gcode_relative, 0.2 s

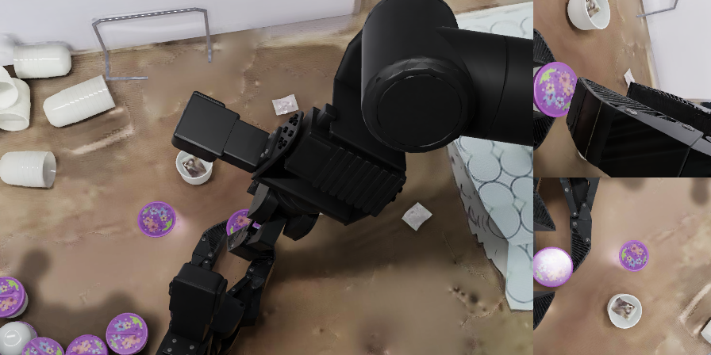R 416 27 101, 19 29 -94, 85 -53 0, 57. L 416 35 21, 77 -47 -42, -52 -85 0, 43. Camera 157 61 828, 38 -8 -92, -19 -98 0

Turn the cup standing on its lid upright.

T1 G91 G1 X0.5 Y-0.3 Z-0.1 A0.0 B0.0 C0.0 S57.9
T2 G91 G1 X0.7 Y-0.1 Z0.0 A0.0 B0.0 C0.0 S40.8
